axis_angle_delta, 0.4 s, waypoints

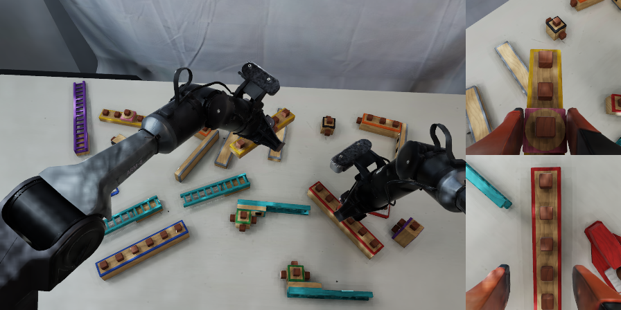R 327 -234 97, 17 18 -97, 60 -80 -4, 44. L 453 -52 181, 46 -47 -75, -72 -70 0, 30. Camera -7 -9 758, 55 3 -83, 5 -100 0

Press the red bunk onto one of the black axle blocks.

right position: 0.5 0.2 -3.8; rotation: -0.33 -0.68 0.66 3.3; gripper: 4.6
left position: 0.0 0.0 0.0; gripper: 0.0
